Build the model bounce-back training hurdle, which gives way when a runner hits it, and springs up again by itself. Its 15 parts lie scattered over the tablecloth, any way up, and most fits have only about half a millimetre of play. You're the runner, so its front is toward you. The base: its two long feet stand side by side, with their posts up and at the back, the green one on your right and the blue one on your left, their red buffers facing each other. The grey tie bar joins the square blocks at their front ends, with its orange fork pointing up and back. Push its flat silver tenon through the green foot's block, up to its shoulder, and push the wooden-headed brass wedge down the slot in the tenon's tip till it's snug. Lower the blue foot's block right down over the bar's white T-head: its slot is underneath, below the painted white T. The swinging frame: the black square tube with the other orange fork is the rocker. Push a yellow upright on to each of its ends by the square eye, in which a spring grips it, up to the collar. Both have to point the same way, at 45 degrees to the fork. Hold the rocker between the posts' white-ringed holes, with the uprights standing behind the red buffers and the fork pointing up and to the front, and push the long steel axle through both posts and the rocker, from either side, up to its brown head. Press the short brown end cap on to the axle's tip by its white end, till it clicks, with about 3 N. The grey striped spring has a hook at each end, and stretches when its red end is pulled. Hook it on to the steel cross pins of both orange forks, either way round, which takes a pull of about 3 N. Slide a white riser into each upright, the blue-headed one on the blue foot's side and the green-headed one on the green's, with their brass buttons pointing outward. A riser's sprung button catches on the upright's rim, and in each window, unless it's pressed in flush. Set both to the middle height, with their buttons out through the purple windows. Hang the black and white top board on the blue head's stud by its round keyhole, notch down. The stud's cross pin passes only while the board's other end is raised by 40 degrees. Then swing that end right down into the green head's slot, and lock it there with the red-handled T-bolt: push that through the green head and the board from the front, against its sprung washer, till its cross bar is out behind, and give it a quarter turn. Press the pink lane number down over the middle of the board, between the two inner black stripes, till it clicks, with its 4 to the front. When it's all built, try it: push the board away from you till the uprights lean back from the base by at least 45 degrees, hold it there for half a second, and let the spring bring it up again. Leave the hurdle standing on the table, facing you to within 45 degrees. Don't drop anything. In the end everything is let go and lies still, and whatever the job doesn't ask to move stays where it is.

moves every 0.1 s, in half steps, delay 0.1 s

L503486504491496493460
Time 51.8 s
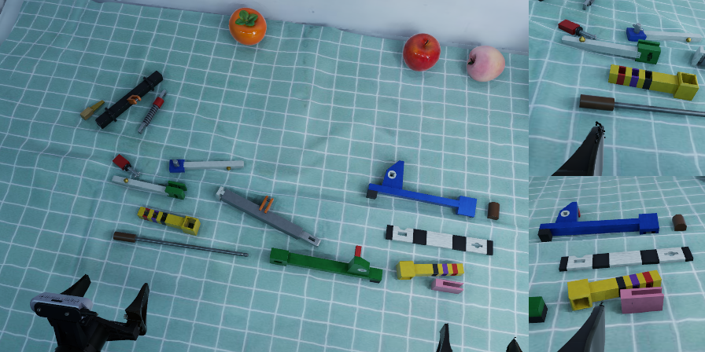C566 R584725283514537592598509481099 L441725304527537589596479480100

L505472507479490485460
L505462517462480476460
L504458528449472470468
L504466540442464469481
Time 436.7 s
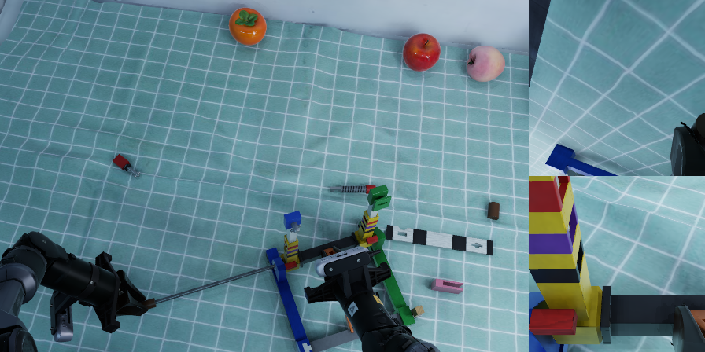C566 R529740322471557577595504532015 L446744298553584488469533589016

L495498495
L495498495
L495498495
L497498494
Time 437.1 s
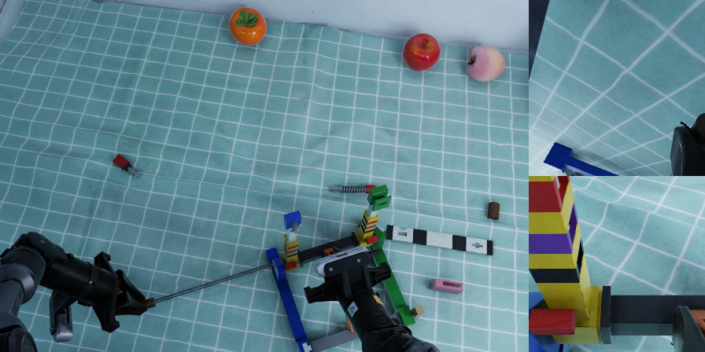C566 R529740322471557577595504532015 L446744298553584488468533589016

L497498494
L497500496
L497500496
hold
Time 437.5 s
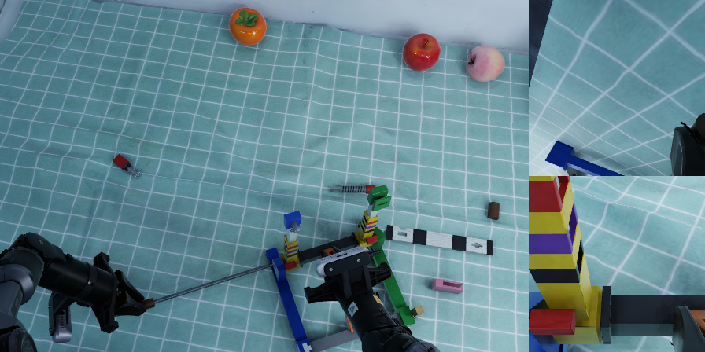C566 R529740322471557577595504532015 L446744298553584488468533589016

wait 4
L502502502
L505504505
L505504505
L503504506
L503504506
L503504506
L503504506
L503504506
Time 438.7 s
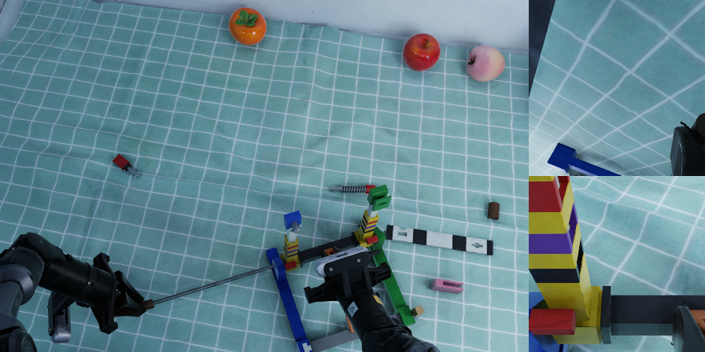C566 R529740322471557577595504532015 L446744298553584488469533589016

L503502506
L503502504
hold
hold
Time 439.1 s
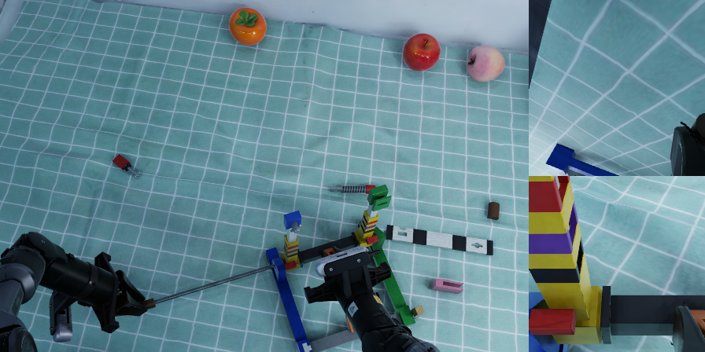C566 R529740322471557577595504532015 L446744298553584488469533589016

hold
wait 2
L504500499
L508500501
L508500499
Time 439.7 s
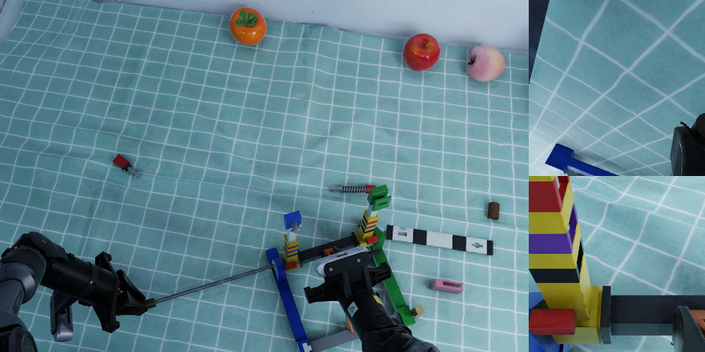C566 R529740322471557577595504532015 L446744298553584488469532589016

L506500499
L506500497
L506500497
L506498497
L506498497
L506500497
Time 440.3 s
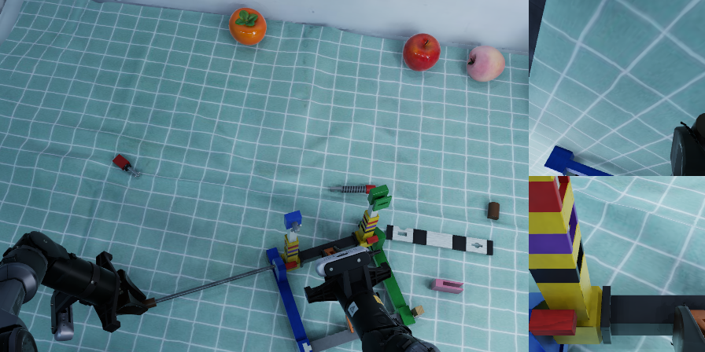C566 R529740322472557577595504532015 L446745299552584488469532590016

L506500497
L504498497
L504498497
L504498497
L504498497
L499498494
L494496491
L492494491
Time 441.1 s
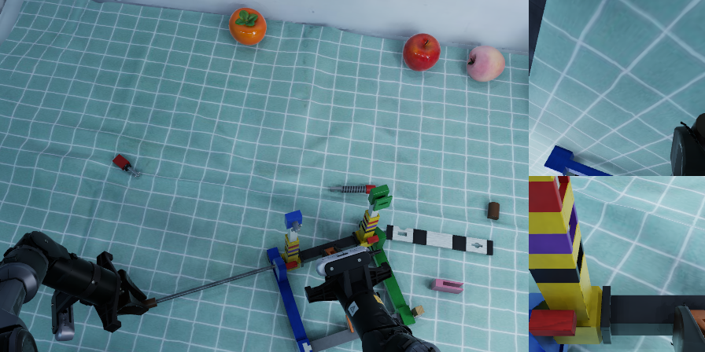C566 R529740322472557577595504532015 L447745299552584488469532589016

L493494493
L495496493
L493498495
L493498495
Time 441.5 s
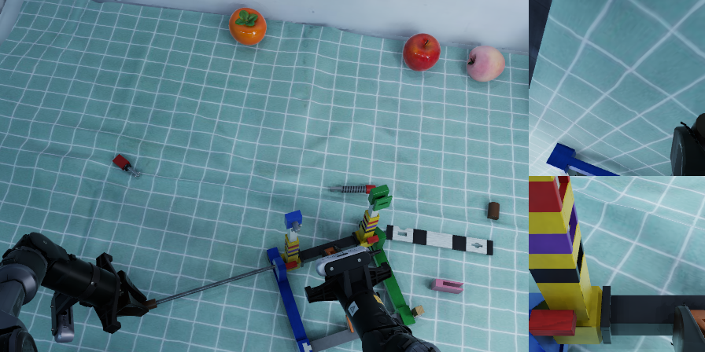C566 R529740322472557577595504532015 L447744298553584488469533589016

L493498495
L495498497
L495500497
L495500497
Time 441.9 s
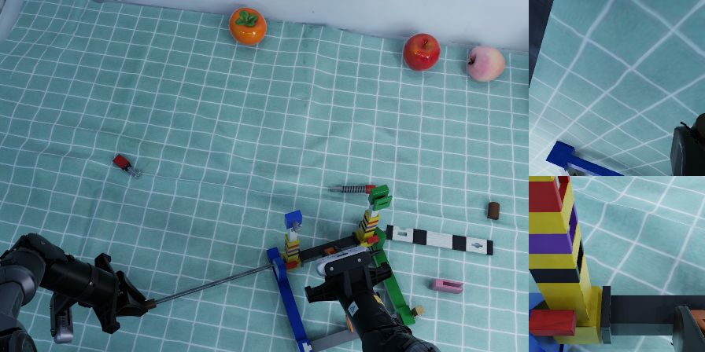C566 R529740322472557577595504532015 L446744298554584488468533589016

L496502499
L498500498
hold
hold
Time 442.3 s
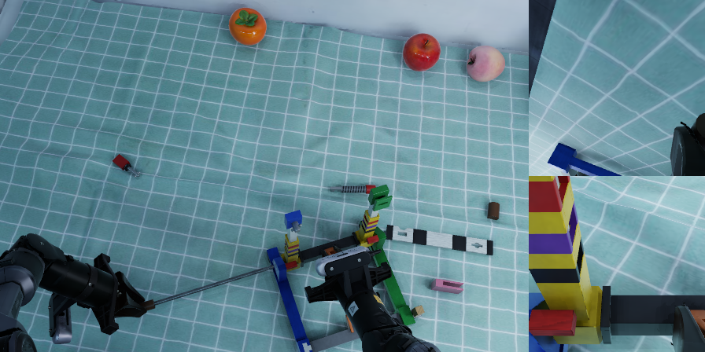C566 R529740322472557577595504532015 L446744297553584488469533589016

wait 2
L505500505
L510500509
L510500509
L510500511
L508500513
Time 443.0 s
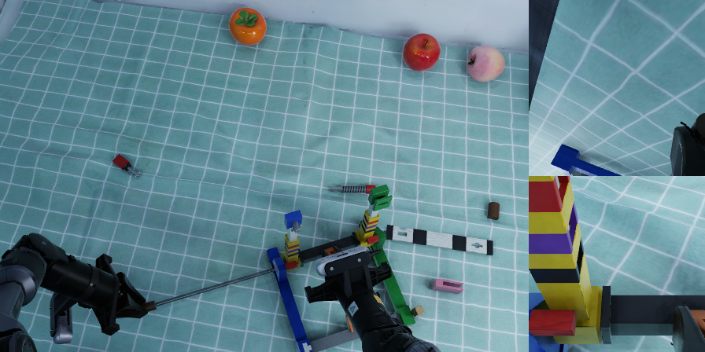C566 R529740322472557577595504532015 L447744297553584487470533589016

L506500513
L504500512
L504500512
L504500513
L504500512
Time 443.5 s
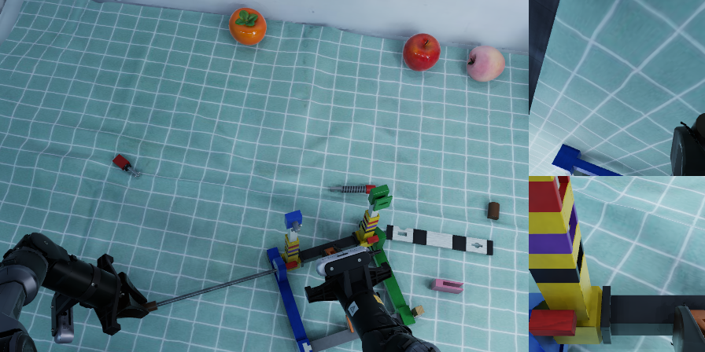C566 R529740322472557577595504532015 L447744297553584486470533590016

L504500510
L503500508
L503500508
L503500508
L503500508
L503500508
L500498510
L498498511
L497498509
L497498509
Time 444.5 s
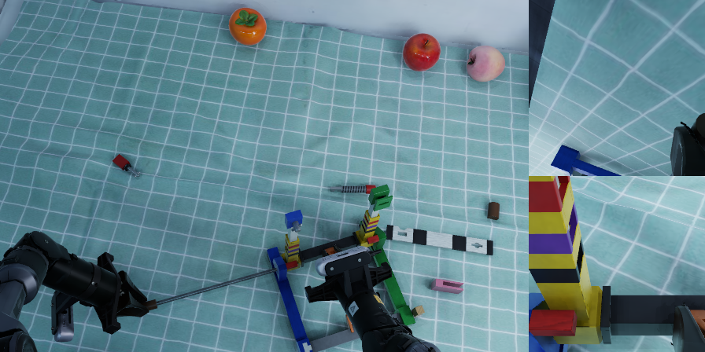C566 R529740322472557577595504531015 L447744298552584487471532590016

L499498506
L499498506
L499498506
L499498506
L499498504
L501498504
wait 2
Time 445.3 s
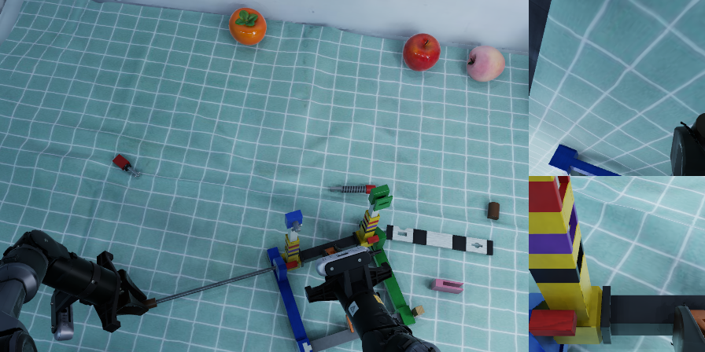C566 R529740322472557577595504531015 L447744298552584487470532590016

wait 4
L501500496
L505500495
L509500494
L512500496
L512500498
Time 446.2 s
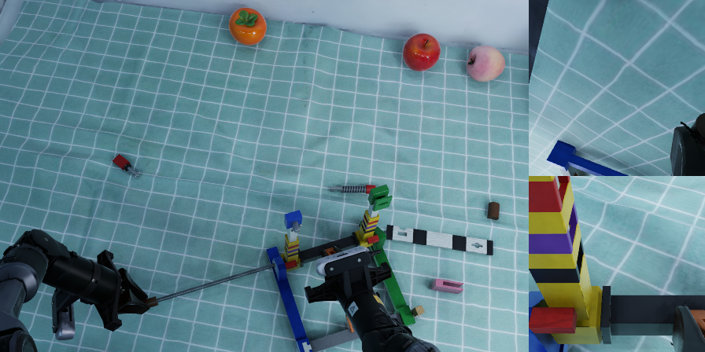C566 R529740322472557577595504532015 L447743299553584487469533589016

L512502498
L508502499
L506502497
L504500497
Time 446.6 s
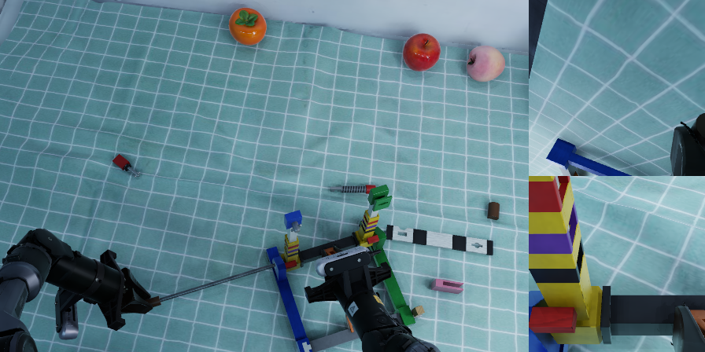C566 R529740322472557577595504532015 L449743299553584487469533589016

L504500497
L504502497
L504502497
L502500498
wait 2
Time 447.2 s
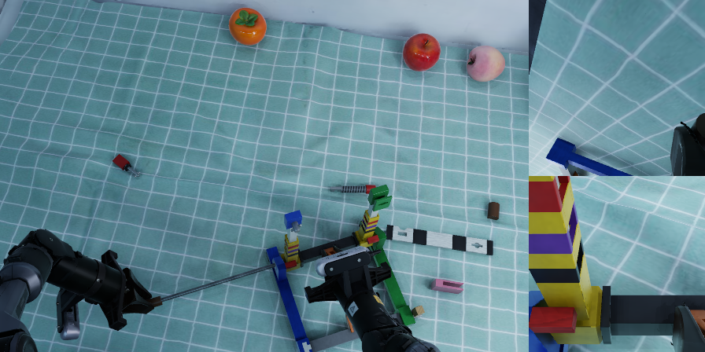C566 R529740322472557577595504532015 L449743299553584488468533589016

hold
hold
hold
R500498502
R501498504
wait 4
R501498504
R501498504
hold
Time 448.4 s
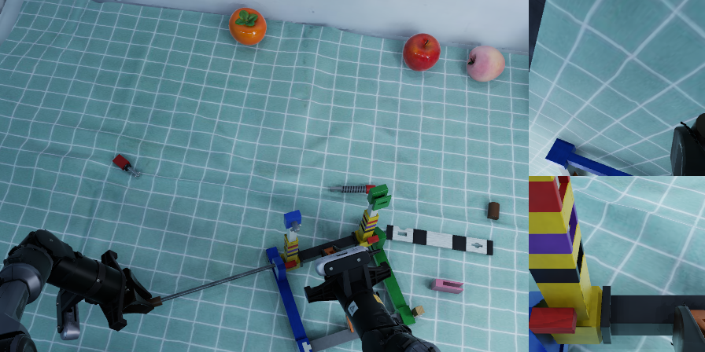C566 R529740322471557577595504532015 L449743299553584488468533589016

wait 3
L502504498
L504506499
L506506501
L508504501
L511504502
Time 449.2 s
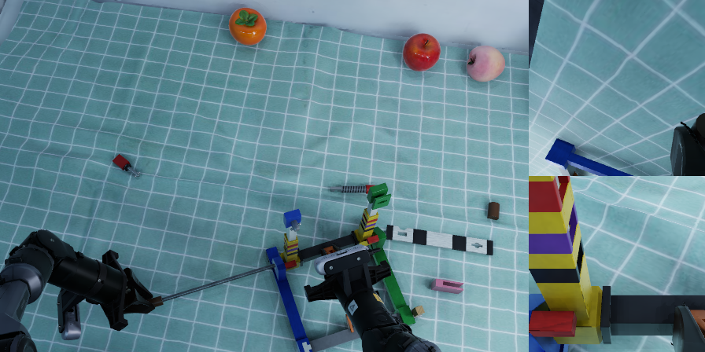C566 R529740322471557577595504532015 L450743299553584488469532589016

L510504500
L512504502
L514504502
L514504502
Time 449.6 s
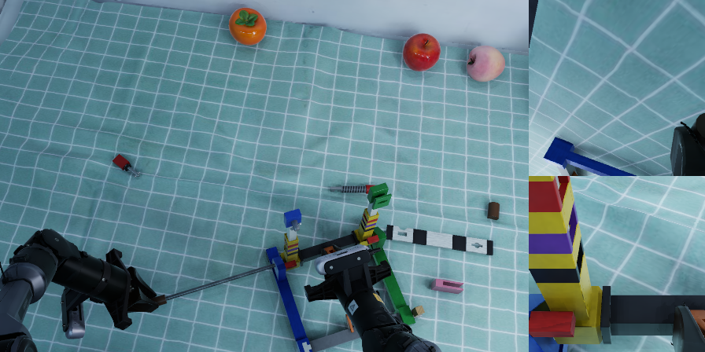C566 R529740322471557577595504532015 L451744300553584489468532589016

L514504502
L515504504
L513504504
L509504503
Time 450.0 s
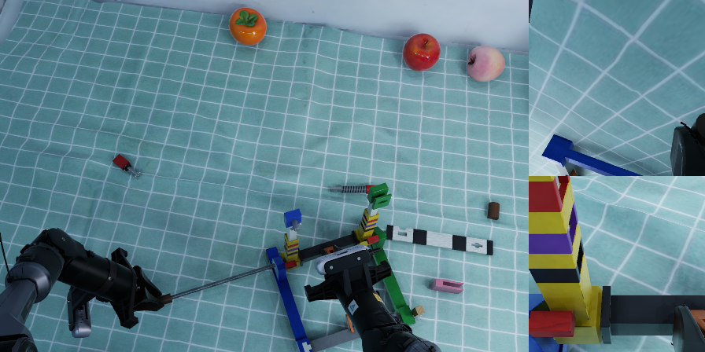C566 R529740322471557577595504532015 L453744300553584489468532589016

L504504501
hold
hold
hold
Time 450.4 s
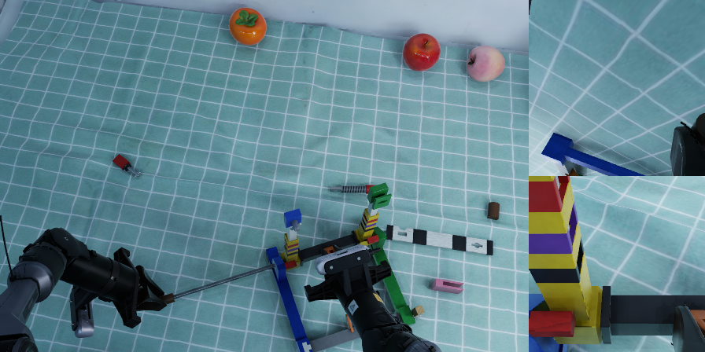C566 R529740322471557577595504532015 L454744300553584489468532589016

hold
hold
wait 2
L504502501
L511502502
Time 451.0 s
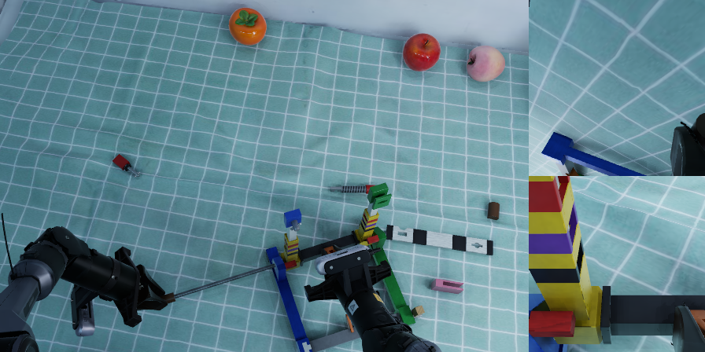C566 R529740322471557577595504532015 L455744301553584488468533589016

L513502504
L515500504
L515500504
L513500504
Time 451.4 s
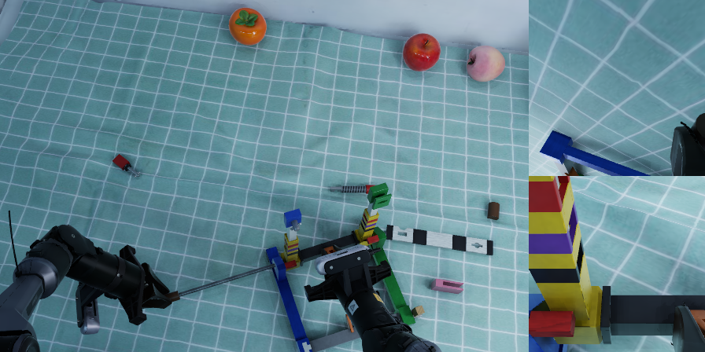C566 R529740322471557577595504532015 L457744301553584488469532589016

L515500504
L515500504
L515500504
L515500504
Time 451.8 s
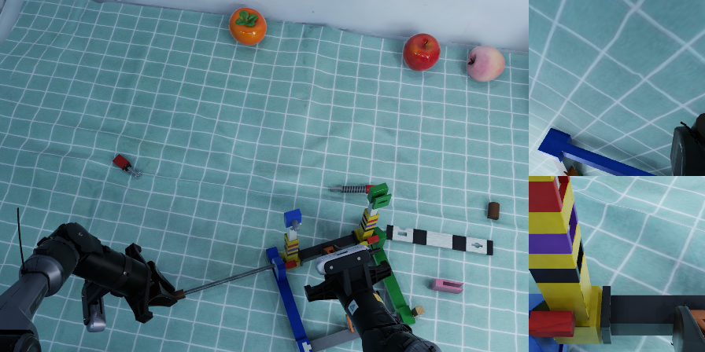C566 R529740322471557577595504532015 L459744302553584488469532589016

L517500503
L515500504
L515500504
L515500506
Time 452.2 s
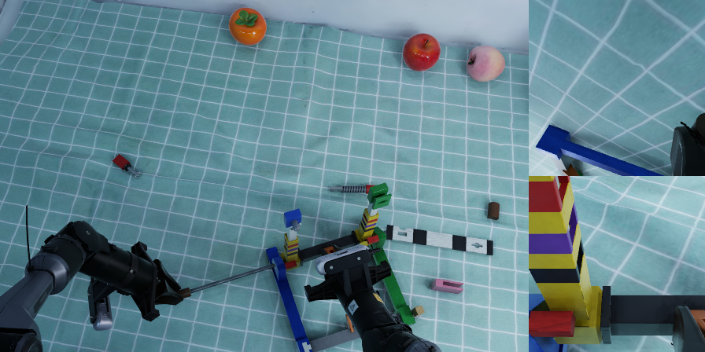C566 R529740322471557577595504532015 L461744303553584488469532589016

L515500506
L515500506
L517500505
L515500504
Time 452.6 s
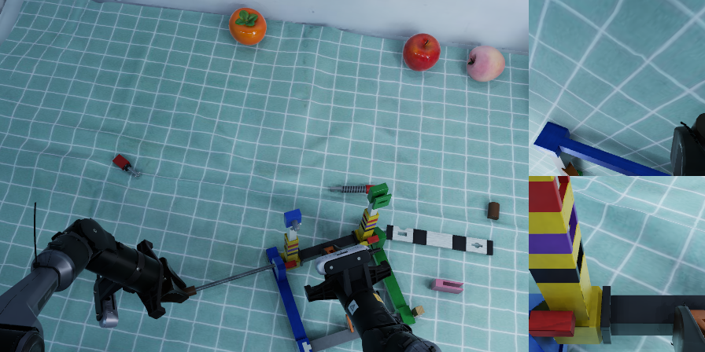C566 R529740322471557577595504532015 L464744304553584488469532589016

L515500506
L517500505
L515500506
L515500506
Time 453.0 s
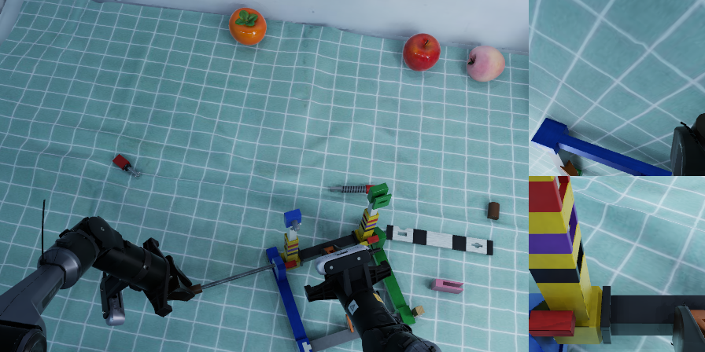C566 R529740322471557577595504532015 L466744305553584488469532589016

L515500506
L515500506
L515500506
L517500505
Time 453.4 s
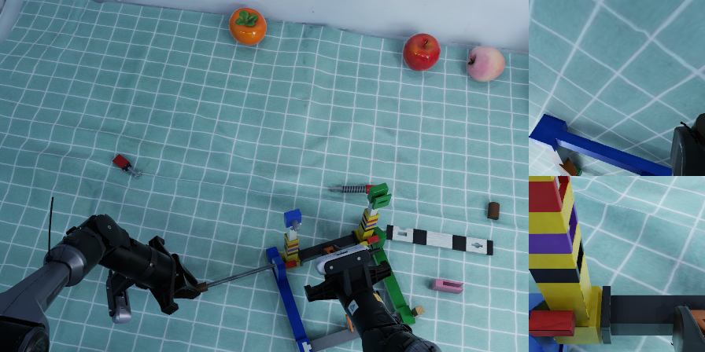C566 R529740322471557577595504532015 L469744305553584488469532589016

L515500506
L515500506
L517500505
L515500506
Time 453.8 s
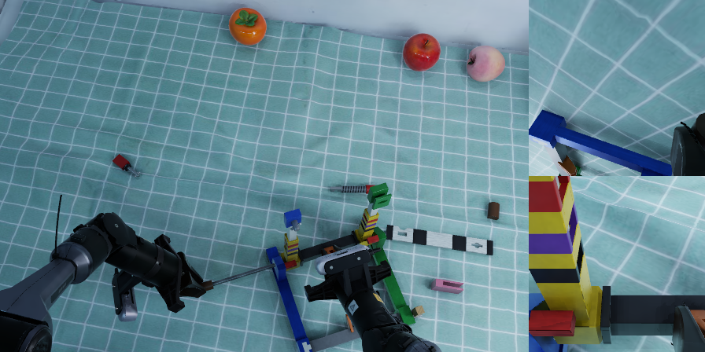C566 R529740322471557577595504532015 L471744306553584488469532589016

L517500505
L517500505
L517500505
L517500507
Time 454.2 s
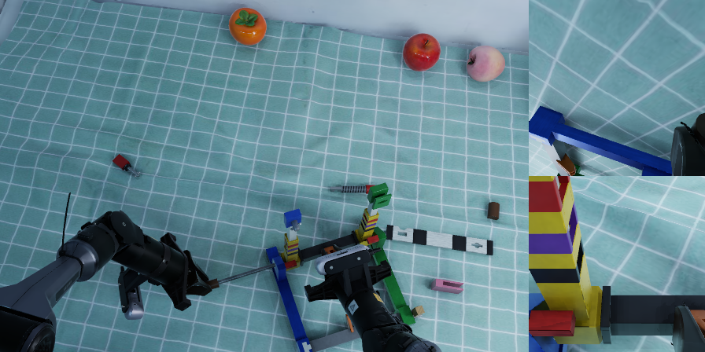C566 R529740322471557577595504532015 L473744307552584488469532589016

L517500507
L517500507502498498490
L517500507
L517500507
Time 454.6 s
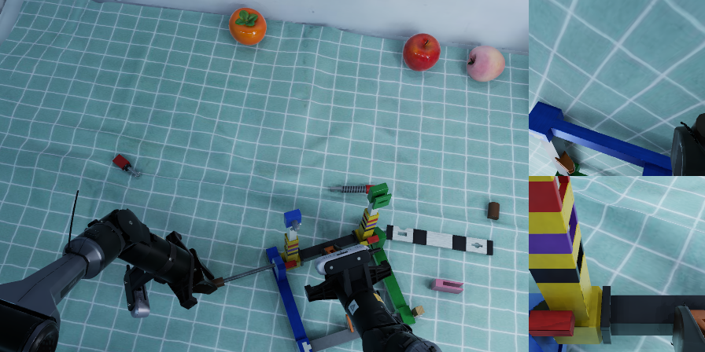C566 R529740322471557577595503532015 L476744308552584488469532589016

L517500507
L520500509
L522500509
L520500509
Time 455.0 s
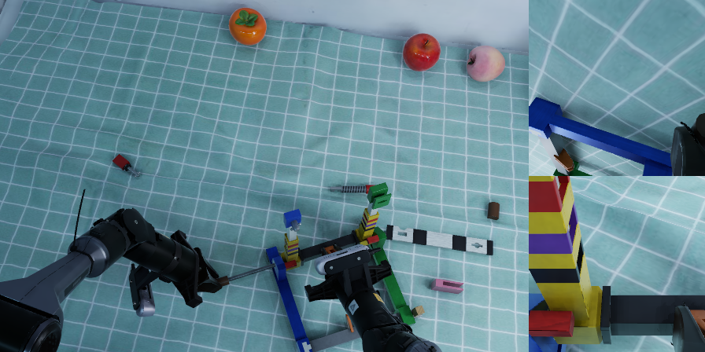C566 R529739322472557577595503533015 L478744308553584488469532589016

L500500500500500500490
L500500500
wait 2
R500502498 L500498502
L503496504500502502490
R500504498 L507496505
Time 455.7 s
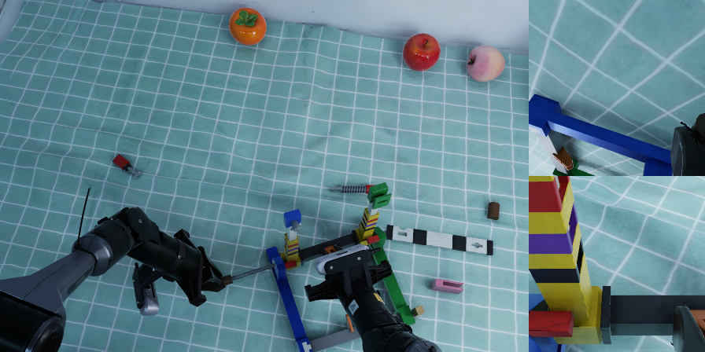C566 R529739322472557577595503532015 L479744309553584488469532589016

R502504498 L513496506
L513496506
L517498507
L517498507
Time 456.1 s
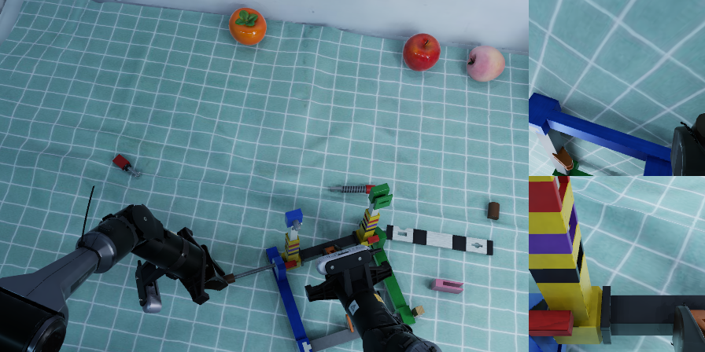C566 R529740322472557577595504532015 L480744309552585487469532589016

L515498508
L517498507
L517498507
L515498508
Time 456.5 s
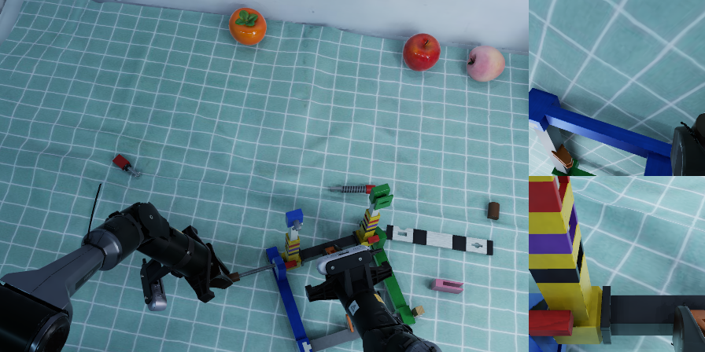C566 R529740322472557577595505531015 L482744310551585487469533589016

L517498507
L519498507
L517498507
L517498507
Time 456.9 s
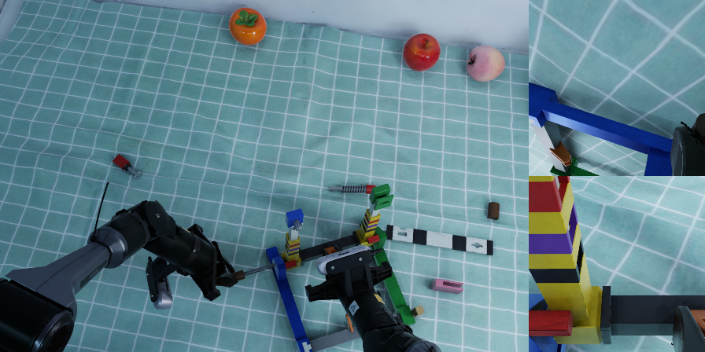C566 R529740322472556578595505531015 L485744311551585487469532590016

L517498507
L515498506
L517498507
L517498507
